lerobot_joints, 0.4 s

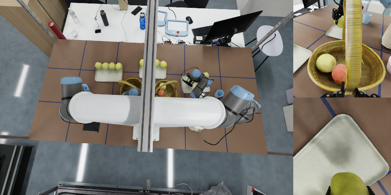R joints 46 -83 103 -75 102 -92, 511 -462 77, 25 -17 -95, 57 82 0, 72. L joints -14 -124 -95 -142 -88 -20, 315 -74 128, 23 -67 -70, -92 -39 7, 22. Camera -171 -12 1587, 29 2 -96, 5 -100 0
{"right_j1.pos": 45.9, "right_j2.pos": -83.0, "right_j3.pos": 103.2, "right_j4.pos": -74.5, "right_j5.pos": 102.4, "right_j6.pos": -91.7, "right_grip.pos": 83, "left_j1.pos": -13.8, "left_j2.pos": -123.7, "left_j3.pos": -94.7, "left_j4.pos": -141.9, "left_j5.pos": -88.3, "left_j6.pos": -20.1, "left_grip.pos": 25}

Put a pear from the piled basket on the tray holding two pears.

{"right_j1.pos": 50.1, "right_j2.pos": -77.0, "right_j3.pos": 94.4, "right_j4.pos": -73.0, "right_j5.pos": 106.6, "right_j6.pos": -83.5, "right_grip.pos": 37, "left_j1.pos": -13.8, "left_j2.pos": -123.7, "left_j3.pos": -94.7, "left_j4.pos": -141.9, "left_j5.pos": -88.3, "left_j6.pos": -20.1, "left_grip.pos": 0}
